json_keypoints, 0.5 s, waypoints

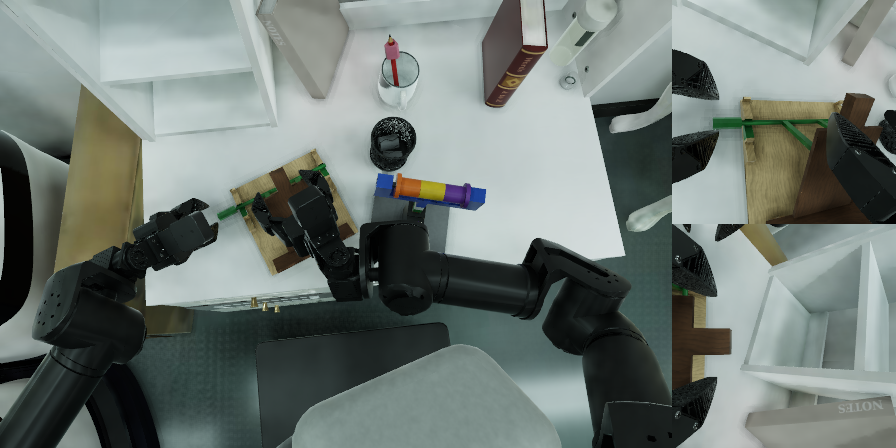R 464 118 153, 77 38 -51, 41 -91 -5, 80. L 426 262 102, 45 -36 -81, -88 -34 -34, 30. Camera 201 41 1003, 20 -2 -98, -10 -99 0
{"right": {"points": [371.1, 72.1, 214.3, 443.1, 163.3, 155.9, 484.6, 72.5, 150.9]}, "left": {"points": [371.2, 305.5, 199.2, 403.5, 253.3, 93.0, 447.6, 270.2, 110.0]}}

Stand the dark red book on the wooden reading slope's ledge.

{"right": {"points": [352.7, 33.1, 275.5, 426.2, 123.9, 218.4, 466.9, 32.6, 213.3]}, "left": {"points": [371.4, 305.4, 199.2, 403.7, 253.3, 93.1, 447.6, 270.1, 109.9]}}
